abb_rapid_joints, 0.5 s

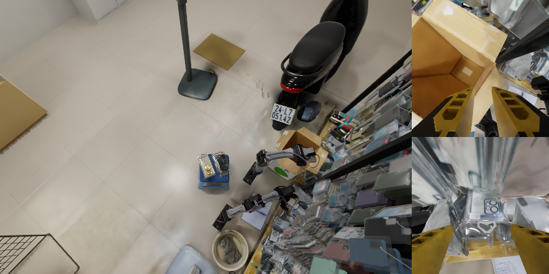R joints 57 125 95 -22 43 50, 385 157 118, 82 1 -58, -8 -99 -13, 94. L joints 41 82 99 -78 5 8, 249 429 305, 41 25 -88, 52 -85 1, 28. Camera -58 -395 1801, -25 34 -91, 80 60 0
T_ROB_R: MoveAbsJ [57.1,125.4,95.1,-22.0,42.9,50.2], vmax, fine, tool0;
T_ROB_R: g_MoveTo 93.9;
T_ROB_L: MoveAbsJ [41.1,82.5,98.9,-77.8,4.8,8.1], vmax, fine, tool0;
T_ROB_L: g_MoveTo 27.8;

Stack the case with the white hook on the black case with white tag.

T_ROB_R: MoveAbsJ [57.2,127.2,95.2,-20.9,45.8,50.2], vmax, fine, tool0;
T_ROB_R: g_MoveTo 94.4;
T_ROB_L: g_MoveTo 28.3;
